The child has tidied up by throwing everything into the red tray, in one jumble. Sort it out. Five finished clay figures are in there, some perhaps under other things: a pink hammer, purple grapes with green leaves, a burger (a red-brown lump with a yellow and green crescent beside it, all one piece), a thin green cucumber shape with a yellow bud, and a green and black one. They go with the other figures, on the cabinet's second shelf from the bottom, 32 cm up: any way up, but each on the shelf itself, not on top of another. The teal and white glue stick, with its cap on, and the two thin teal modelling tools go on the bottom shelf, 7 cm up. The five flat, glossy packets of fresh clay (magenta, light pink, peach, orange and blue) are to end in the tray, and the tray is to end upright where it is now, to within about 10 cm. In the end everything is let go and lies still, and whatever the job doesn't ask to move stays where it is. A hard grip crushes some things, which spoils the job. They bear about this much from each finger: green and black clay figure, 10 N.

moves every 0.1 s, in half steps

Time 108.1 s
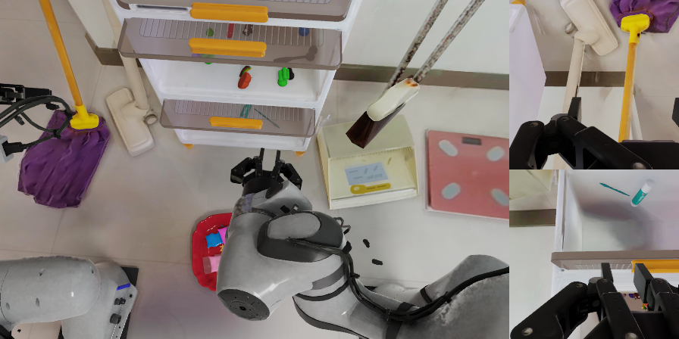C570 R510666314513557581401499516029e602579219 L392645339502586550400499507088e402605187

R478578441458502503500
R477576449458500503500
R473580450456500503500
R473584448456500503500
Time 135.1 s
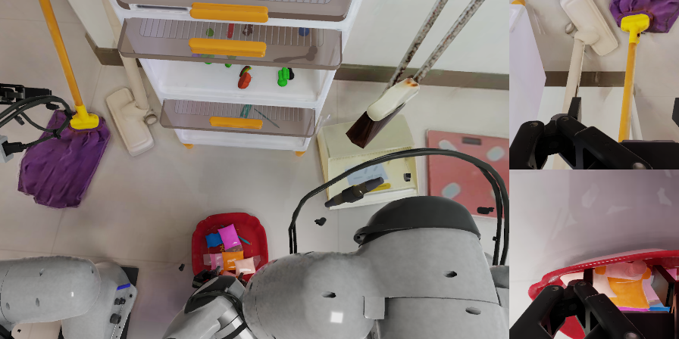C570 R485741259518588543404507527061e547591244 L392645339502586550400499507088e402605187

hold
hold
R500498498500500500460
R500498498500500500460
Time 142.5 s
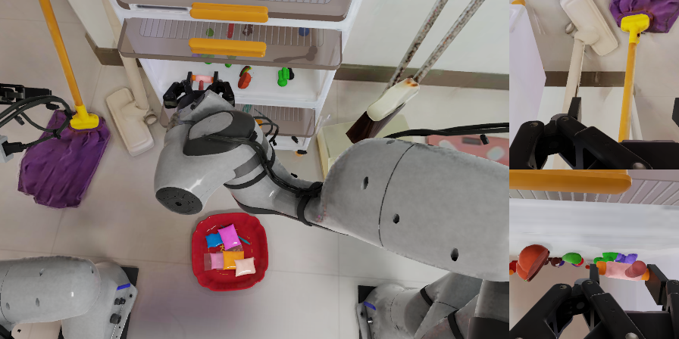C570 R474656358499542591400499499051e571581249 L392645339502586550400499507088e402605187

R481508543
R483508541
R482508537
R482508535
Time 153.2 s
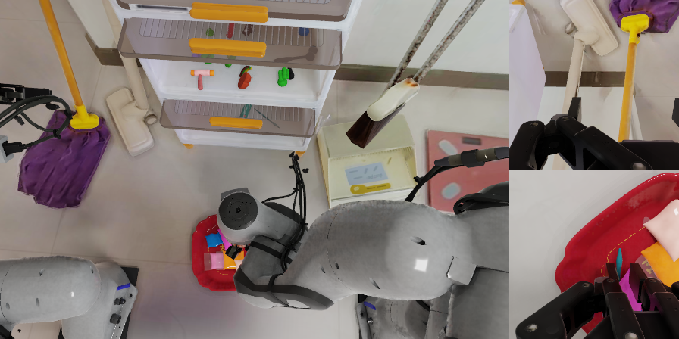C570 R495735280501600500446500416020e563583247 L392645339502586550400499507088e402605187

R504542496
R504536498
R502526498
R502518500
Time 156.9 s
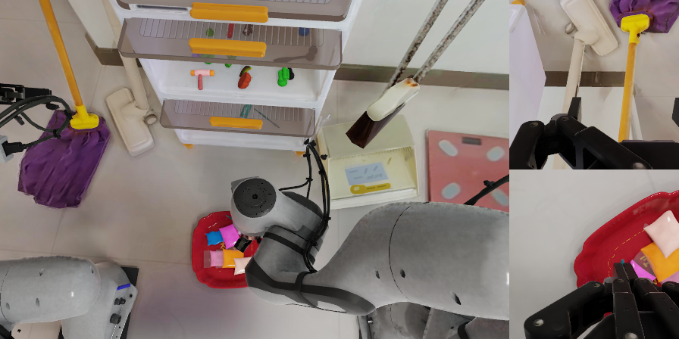C570 R501722282498600499445499416005e579578242 L392645339502586550400499507088e402605187

R516486505
R514484505
R510484505
R506486502
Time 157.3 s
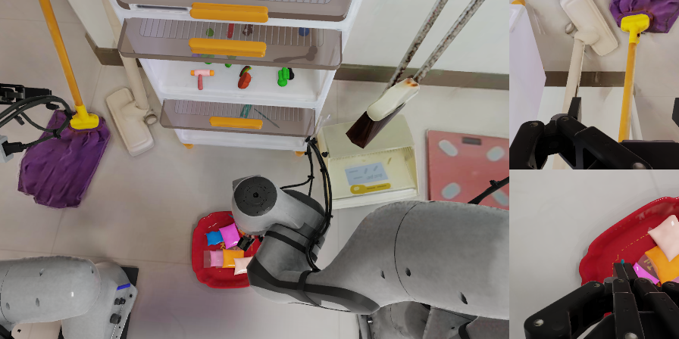C570 R502721283500600500446500416005e580578241 L392645339502586550400499507088e402605187

R502490498
R500496496
hold
R498504496
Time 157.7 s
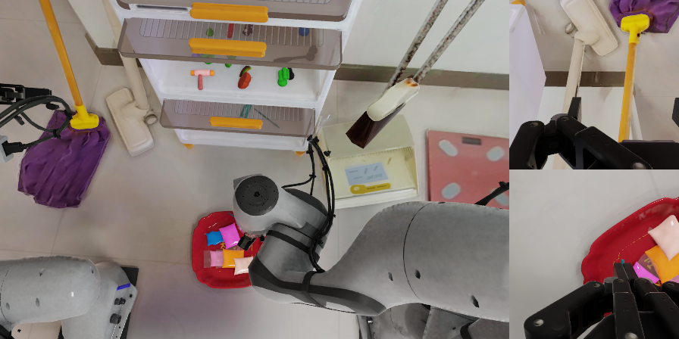C570 R503719283500600500446500416005e581578241 L392645339502586550400499507088e402605187

R498504496
R496504498
R496502498
R496502498
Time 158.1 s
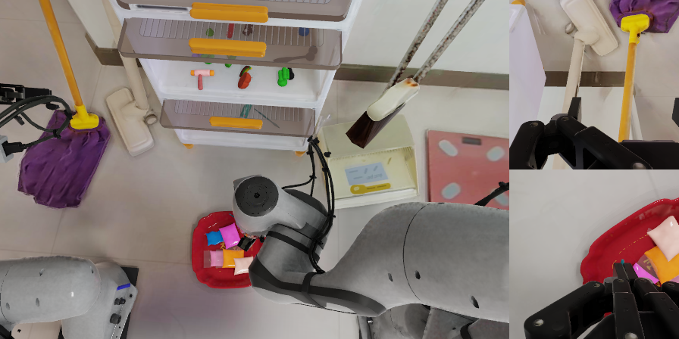C570 R503719283500600500446500416005e581578241 L392645339502586550400499507088e402605187

hold
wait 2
R498502502
R495502512506504500496
R489500521510510499496
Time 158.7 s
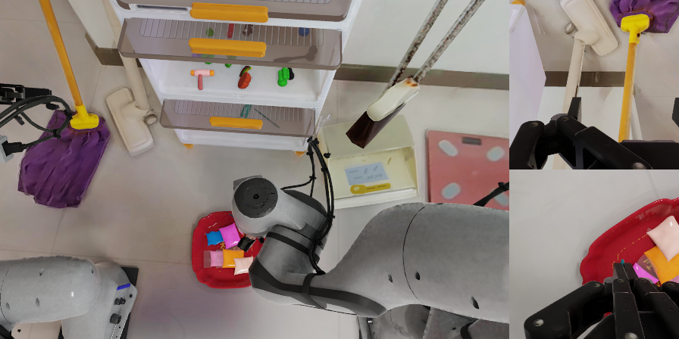C570 R503719283501600501445501417005e581578241 L392645339502586550400499507088e402605187

R480500537520518501496
R469498552526524502496
R462498564532530504496
R458498573536534506496
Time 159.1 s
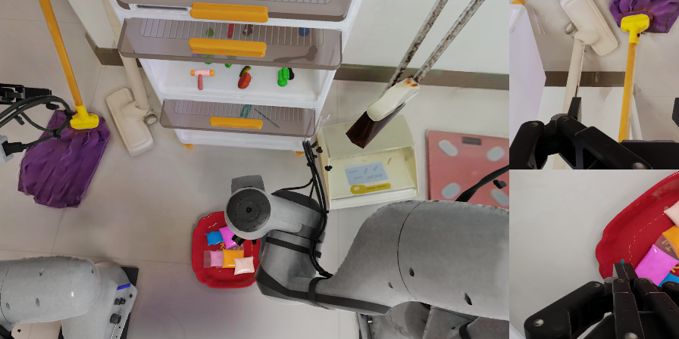C570 R500718290501599515435512425005e580578242 L392645339502586550400499507088e402605187

R457498575539536508496
R455498575539538510496
R453500575539538512496
R451500575537536514496
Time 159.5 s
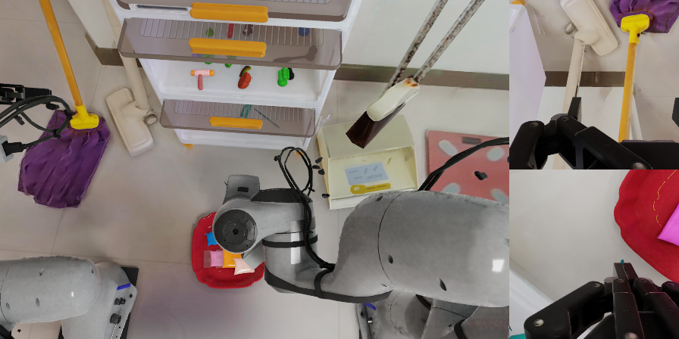C570 R496717299501594533424522439005e576579244 L392645339502586550400499507088e402605187

R453500577537536514496
R455498577539536514496
R457498579539534516496
R455498577541534517496
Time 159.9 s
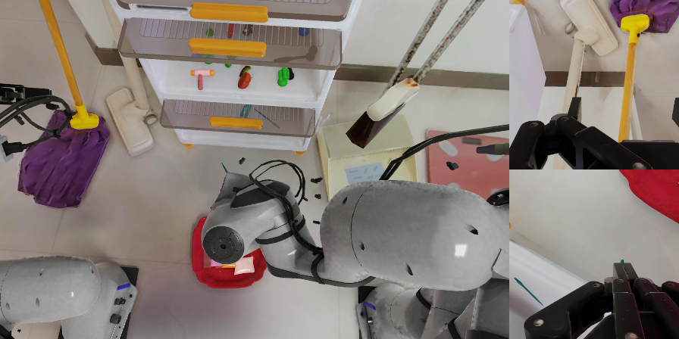C570 R490716311501585553411526461005e569581247 L392645339502586550400499507088e402605187

R454498573541532517496
R452498571541530519496
R450500569539528522496
R452500571540528524496
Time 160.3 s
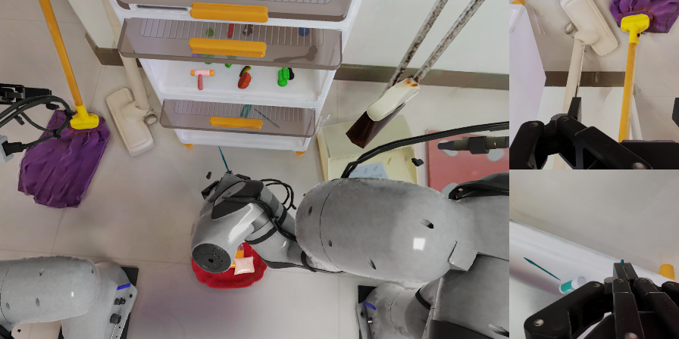C570 R485714321502572570404521481005e561585250 L392645339502586550400499507088e402605187

R455502575540526524496
R455502577542526525496
R457506585540522526496
R460510591538520524496
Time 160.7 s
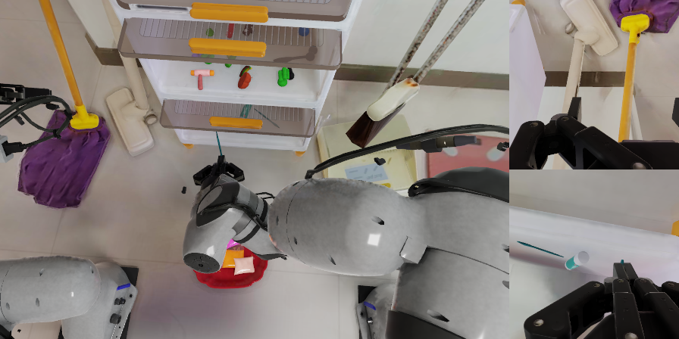C570 R479712333502556583401510496005e553589252 L392645339502586550400499507088e402605187

R467512580529516518496
R475518584521512513496
R481520587515508509496
R486522597512506507496
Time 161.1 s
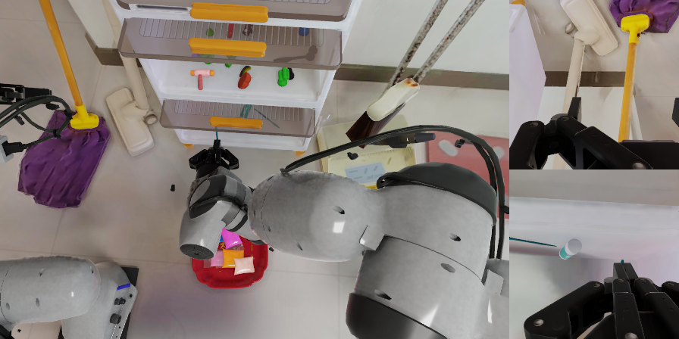C570 R476713345503546589400501503005e546594256 L392645339502586550400499507088e402605187

R491520579508504503496
R495526578
R497530574
R497530574
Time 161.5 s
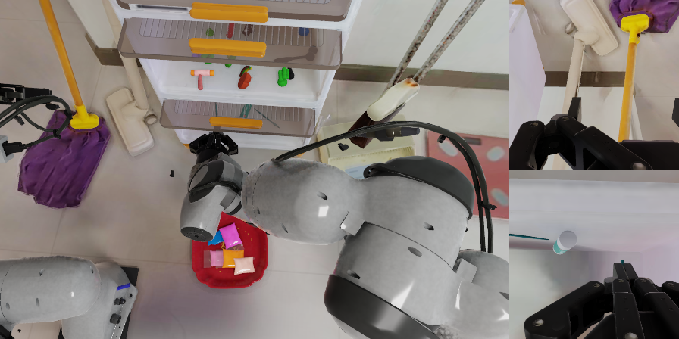C570 R476713356504542591400499505005e543598259 L392645339502586550400499507088e402605187

R498530558
R497532550494498498496
R496532540494498498496
R496532536494498498496
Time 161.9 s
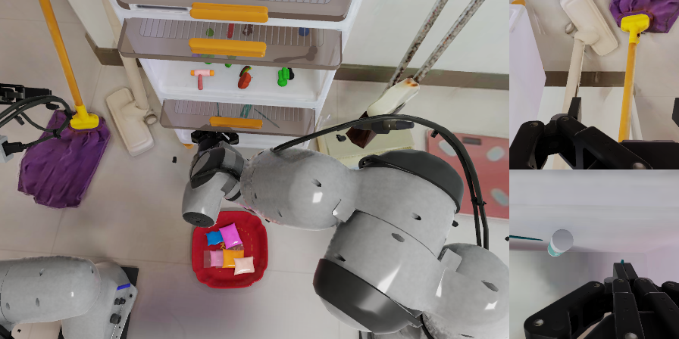C570 R476715363504542591400499505005e541601263 L392645339502586550400499507088e402605187

R498532532494498498496
R498532528494498496496
R500530526494498496496
R499530524494498496496
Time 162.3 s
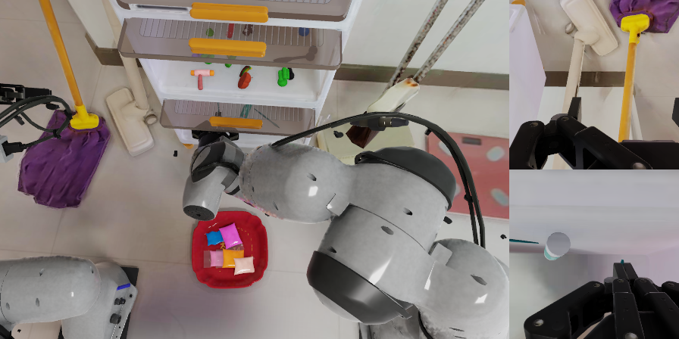C570 R476717367504542591400499505005e540603265 L392645339502586550400499507088e402605187

R499530522494498496496
R499530522494498496496
R499528518494498496496
R499524512494498498496
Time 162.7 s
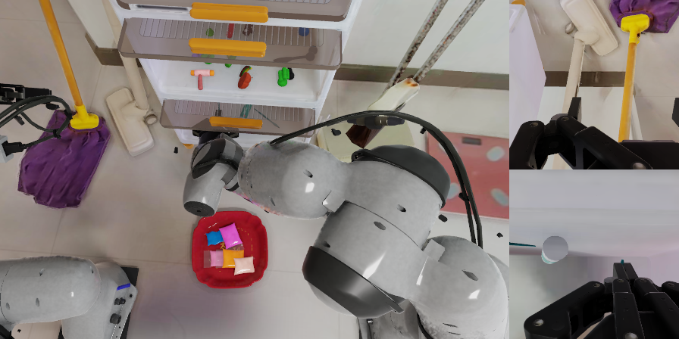C570 R476718369504542591400499505005e539605266 L392645339502586550400499507088e402605187

R500522508494498498514
R500520506494498498511
R502520504494498498511
R502520504494498496500
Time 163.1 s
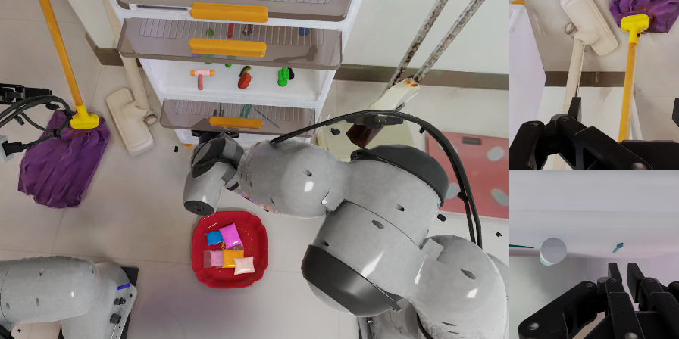C570 R476719369504542590400499505015e539605266 L392645339502586550400499507088e402605187

R502518504496498496500
R500512504
R498506500
R496502498
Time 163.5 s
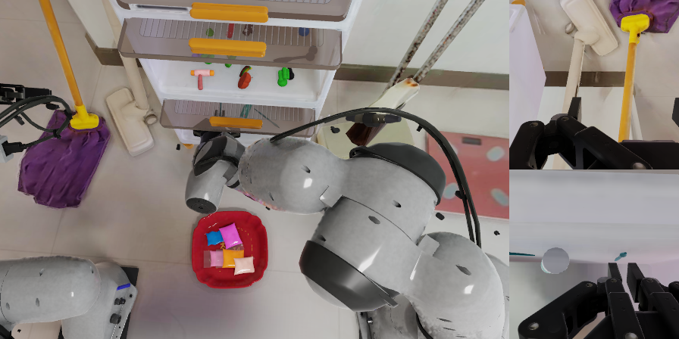C570 R476721370504544590400499505015e539606267 L392645339502586550400499507088e402605187

R496498498
hold
hold
hold
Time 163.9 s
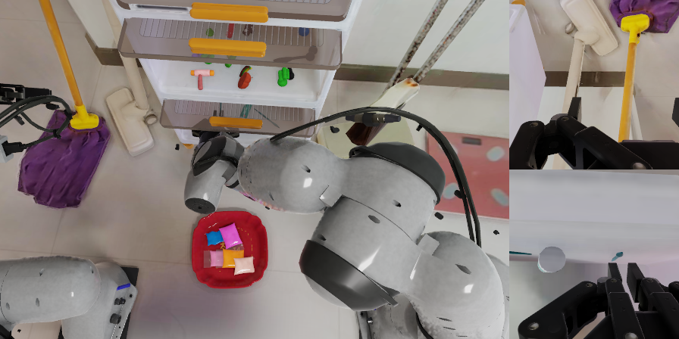C570 R475721370504544590400500504015e539606267 L392645339502586550400499507088e402605187

R504498500
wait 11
R501484490506500500500
R501470480512500501500
R501456458516500501540
R500446438518500501540
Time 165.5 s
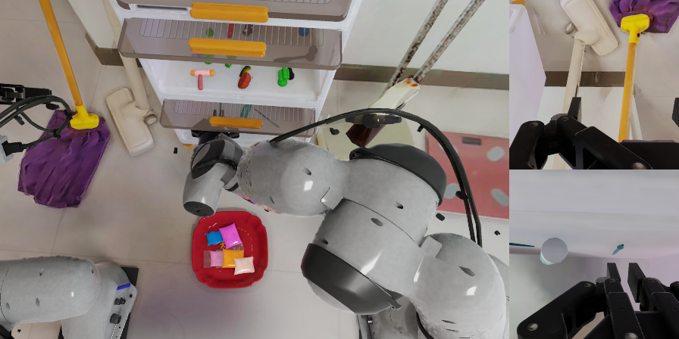C570 R475718368505540591400502505022e539605266 L392645339502586550400499507088e402605187

R499452414512498501540
R498462400506500504540
R504474404500500504540
R508480403496502504540
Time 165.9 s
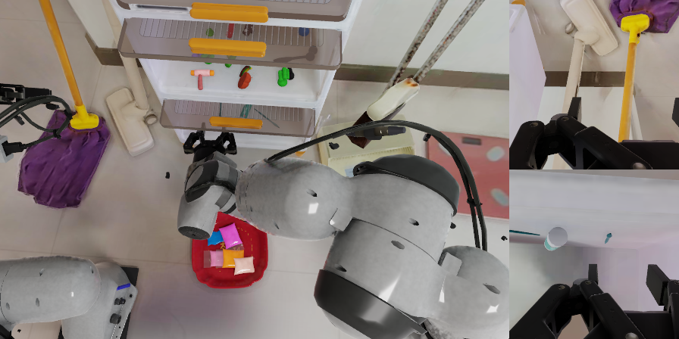C570 R473714356504539592400502503058e541600260 L392645339502586550400499507088e402605187

R510482405496502504536
R510484409496502504526
R510484431498502504518
R510486439498502502509
